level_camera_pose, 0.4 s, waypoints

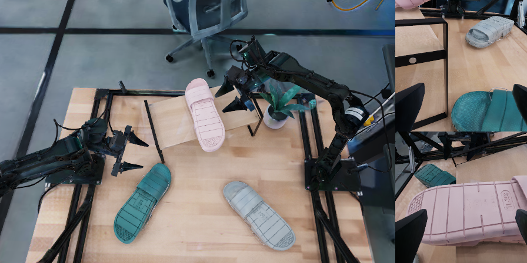R 83 773 472, -79 48 -39, -24 33 91, 79. L -200 895 323, 93 33 -15, -13 -8 -99, 80. Camera 1031, 0 91 42, 100 0 0
R521693368421548461476533591079 L450724331593533485487492401080

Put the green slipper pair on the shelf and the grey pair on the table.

R539711336435549442446524581080 L449733319569551448456472415080
